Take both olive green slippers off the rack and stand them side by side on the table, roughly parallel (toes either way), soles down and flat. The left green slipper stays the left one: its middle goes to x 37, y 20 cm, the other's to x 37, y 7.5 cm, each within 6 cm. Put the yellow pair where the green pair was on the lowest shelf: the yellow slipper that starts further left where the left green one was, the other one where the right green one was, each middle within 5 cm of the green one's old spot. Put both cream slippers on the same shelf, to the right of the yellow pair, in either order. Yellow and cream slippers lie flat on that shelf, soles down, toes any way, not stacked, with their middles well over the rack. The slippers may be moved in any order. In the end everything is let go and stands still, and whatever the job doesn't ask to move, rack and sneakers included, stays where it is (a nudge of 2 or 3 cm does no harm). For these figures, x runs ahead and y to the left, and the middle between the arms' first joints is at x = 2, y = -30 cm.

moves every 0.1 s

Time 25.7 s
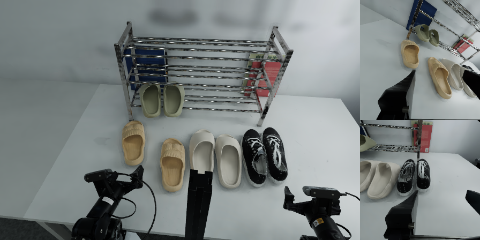C546 R601668335514539591599493487100 L456663349521531593590457494100

R496499504499498501500 L500500503499500501500
R492498508497496503500 L501499505497500502500
R483494518495492505500 L502497514494501504500
R475489526495489507500 L503491521492501505500
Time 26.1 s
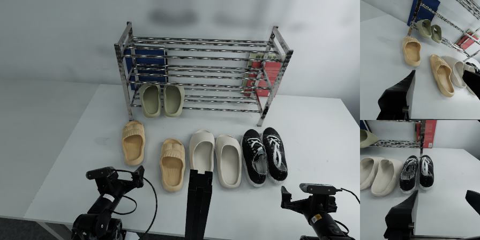C546 R598669337508547588600495493100 L456665351520539590592460497100

R471485532497488508500 L504488529491501505500
R469485534499488508500 L506488533490502506500
R469487533500490507500 L507491536489502506500
R468488533501491507500 L507493537489502506500
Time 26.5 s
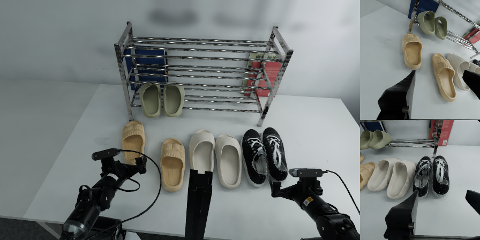C546 R588667346493551586600503507100 L457663360519553583594466501100

R467490532502492507500 L506494538489502507500
R466492532503492507500 L506495538490502507500
R465493530505493506500 L506496538490502506500
R465493529507494506500 L507499536489502505500
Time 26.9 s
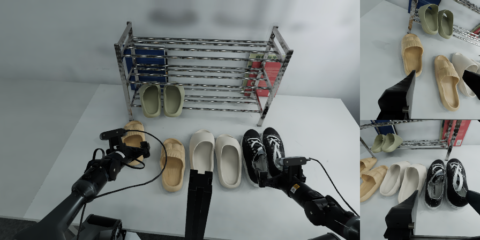C546 R577667355481550584598510516100 L459661372516563576596473503100

R464493527508496505500 L507501535489502505500
R463493525508497504500 L507501534490502505500
R462493523508499502500 L506502534491501505500
R462494521508501500500 L506502534493500505500
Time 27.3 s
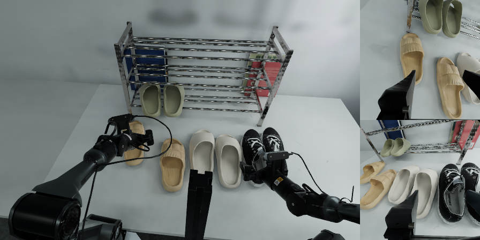C546 R565668362476545586597512521100 L460662384513573567598479504100

R462494518507503498500 L507502535494499505500
R462495516506505498500 L507503535495499505500
R462498513504507497500 L508503535496499506500
R462500511503508497500 L508503535498498506500
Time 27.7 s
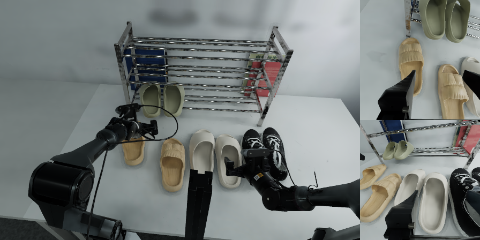C546 R553668366480542588598509518100 L462663394508577564599485506100

R462503509502509496500 L508504535499497506500
R462505508501510496500 L508503535500497506500
R462506507501510496500 L508504535501496506500
R463507506500510496500 L508503535502496506500
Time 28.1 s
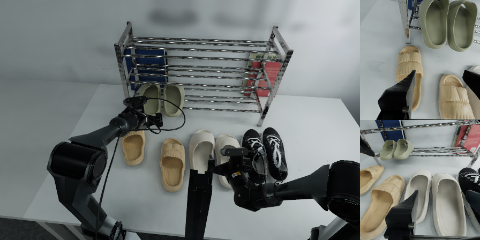C546 R539670369492542590600505507100 L465665407500577564599492510100

R476505504500507497500 L505503524502497504500
R478505503500507498500 L505502521503497504500
R478505503500507498500 L505502520503497504500
R476505503501507498500 L506502522503497504500
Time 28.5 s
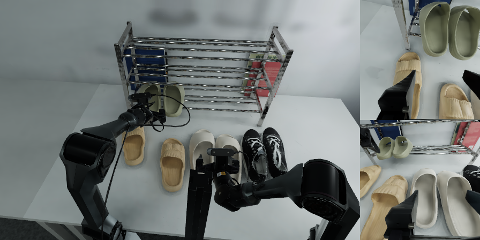C546 R531673370500543590600503499100 L466666414494575566599497513100

R484503501501504498500 L504501516502498503500
R487502501501503498500 L503501513502499502500
R488501501500503498500 L503500511502499502500
R487501502500503498500 L503500511502499502500
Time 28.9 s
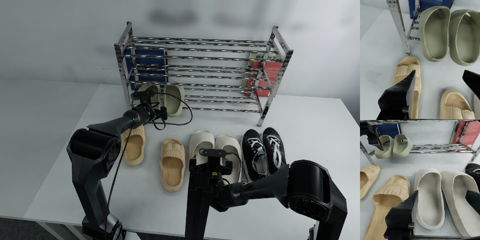C546 R527674370504544590600501494100 L467667418491573568599499514100

R488501501500503499500 L504500511502499502500
R489501501501503499500 L503500510
R490501501 L503501509501499502500
R490501501501502498500 L503501508501498502500
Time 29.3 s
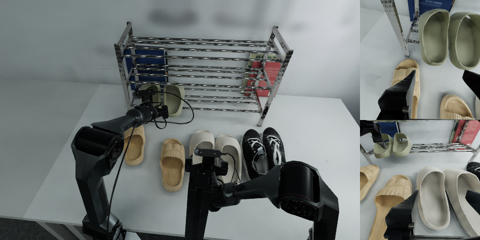C546 R524675371508544590600501491100 L467667421490572569599500515100

R491500501 L503500508501498502500
R493499500 L502500505
R496498500 L502499503
R497498500 L501499502
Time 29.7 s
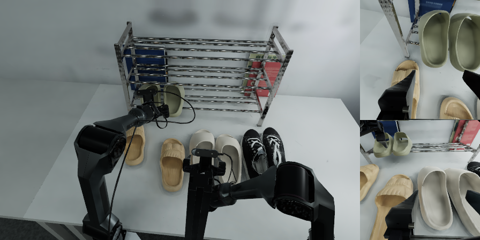C546 R522676371509544589600500490100 L468667423488571569599501516100

R497498500 L501499501
R497498500
R497498500
R498498500
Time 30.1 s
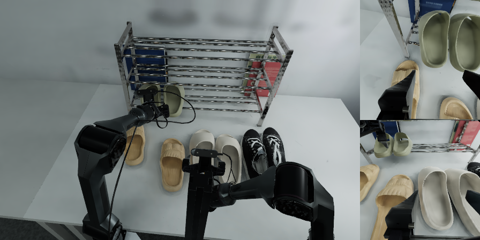C546 R522676371509543590600499490100 L468667423488571569599501516100

hold
hold
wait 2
R500505499 L499504505
R501510499499500500500 L499506509500501500500
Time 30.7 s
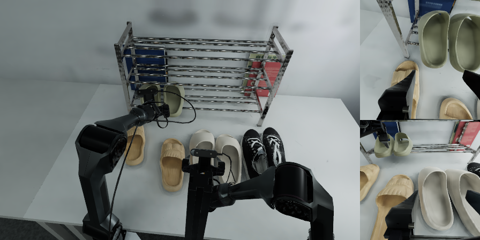C546 R522676371509543590600499490100 L468668423488572569599502516100

R501521497498499501500 L497512518
R501529496498498501500 L495515526501502500500
R501536496497497501500 L495517531
R499539496497497501500 L494518532
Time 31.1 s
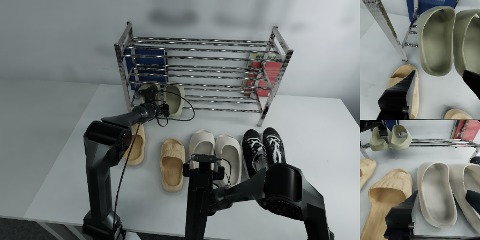C546 R522684370509544589600499491100 L467673431488572568599502516100

R499539496497498501500 L495518532
R499539496498498501500 L495518532
R500527496498498501460 L497511522501502500460
R500515497498498501460 L498504511501502499460
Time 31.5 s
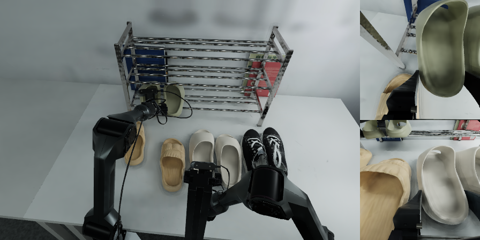C546 R522694370508545589600499491086 L466679439487572569599504515085

R500506498499499500460 L500499504501501499460
R500506498498499500460 L500499502501501498460
R501506498498499500460 L500499502501500498460
R500506498 L500499502501500498460
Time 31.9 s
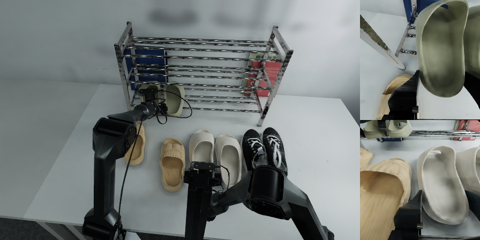C546 R522694370508545589600499492085 L466679439488572569599503514083

R500502500 L500498501501501499490
R500498503 L499496501
R499491510499498500490 L498494498502502499490
R497485514 L498493497503502500490
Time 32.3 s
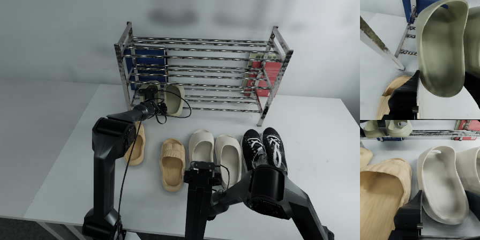C546 R522694370507546589600499493085 L466679440490571569599502513083

R497481517500497501490 L498492496503502500490
R497482515 L498492497
R497481515503499501490 L497491496502502501490
R497479515504500501490 L497489496503502500490
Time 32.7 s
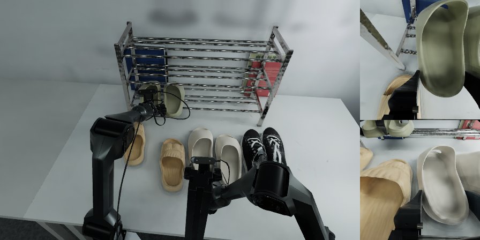C546 R522692373505548588600498495085 L465679438491571570599502511083

R497478515504500501490 L497489496503502500490
R497478515504500502490 L498488497503502501490
R497478514504500502490 L498488497503502501490
R497479514504500501490 L498489497503502500490
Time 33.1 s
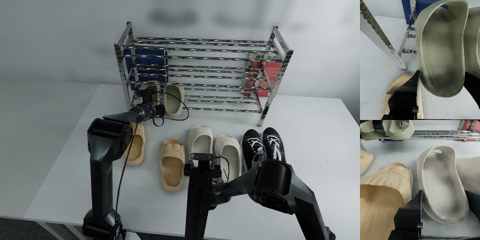C546 R521691376505548588600499495085 L464678437492570571600502509083

R498478514504500501490 L498489497503502500490
R498479512504500501490 L499490498
R498481510504500501490 L499491499
R498483508504500502490 L500491499
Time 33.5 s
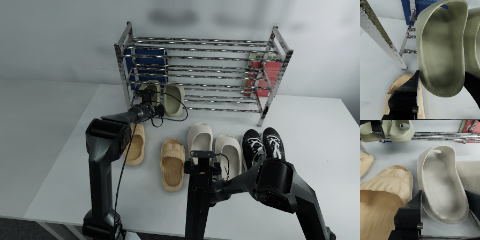C546 R521689377505547588600498495085 L464677437493569572600502508083

R498484507504500502490 L500492499
R498484507504500502490 L500492500
R499484507503501502490 L500492500
R499486506503501501490 L500493500
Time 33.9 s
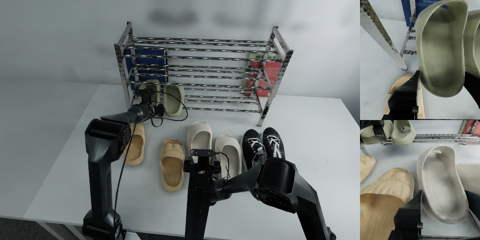C546 R520687379504546589600500496085 L464676437493568573600502508083

R500491504 L500495500
R501495502
R502498501
hold
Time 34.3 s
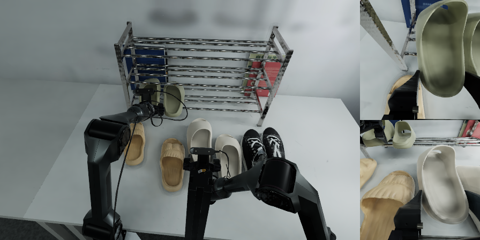C546 R520685379504545589600500496085 L464675437493568573600502508083

hold
hold
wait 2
R500498502 L498501493500501500490
R501497505 L496501487499503500490
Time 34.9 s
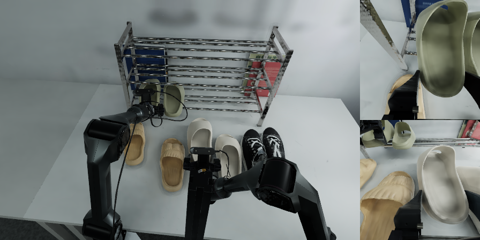C546 R521685380504544589600499495085 L464675435493568573600502507083

R501492512501500500490 L492501475499506500490
R501489518 L488500467499508500490
R500487522502500500490 L487500462500510501490
R498486524 L487500461500511502490
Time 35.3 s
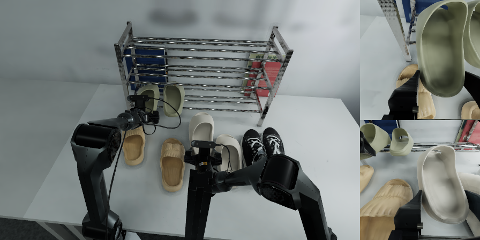C546 R522681386507542590600500493085 L460675424499569572600502499083

R497487525502499500490 L488500461501512502490
R497488525 L488500461501511501490
R497490525 L486500461502511501490
R497492525500498499490 L484500462502510501490
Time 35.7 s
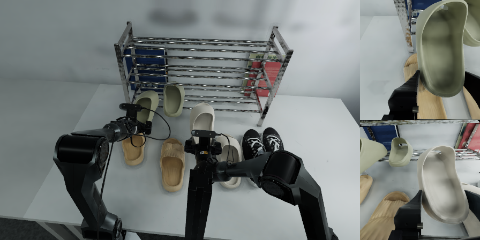C546 R522675395507540591600501492085 L455675410507568572599503487083

R497494526 L482501463502509501490
R497496527 L481501464502508501490
R496499527498498499490 L478502465502506500490
R496499527498498499490 L476503466502504500490
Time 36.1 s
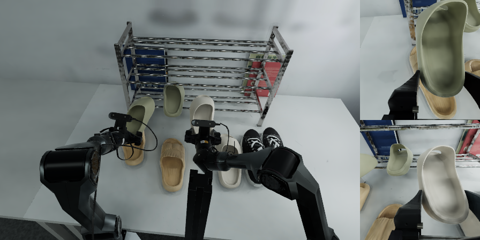C546 R523672404507539592600500492085 L447675398512567573598503480083

R496500527497498500490 L473503469502503500490
R497502527497498500490 L472503471
R497503527497498500490 L469504474501500499490
R497503527497498500490 L468506476501498498490
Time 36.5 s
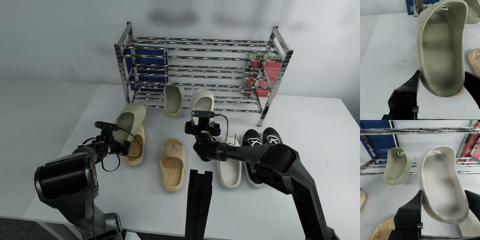C546 R523670414508539592600500492085 L437676389513565574598503480083

R497503527498498500490 L465508479500496497490
R496504527 L464510482500495497490
R496505528 L464514485499496498490
R496505528 L465520486498496498490
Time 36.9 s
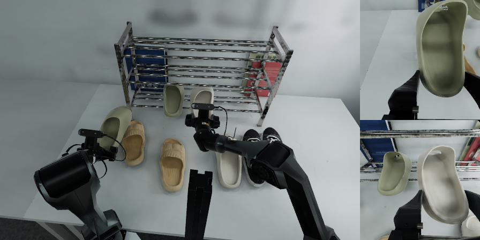C546 R523669423508539592600500491085 L424678383509565576599502486083

R496506528498497501490 L467526487497497498490
R495507528499497501490 L468528488497498499490
R494508518 L480520493
R494510515498497500490 L482518495
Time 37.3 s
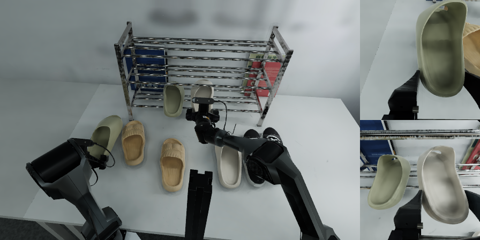C546 R524670432508539592600499491085 L415686378508568573599501488083

R494511514498497501490 L482518497
R493511515498497501490 L482518497500500499490
R494509511498497501490 L486512499
R494510508498497501490 L488510500
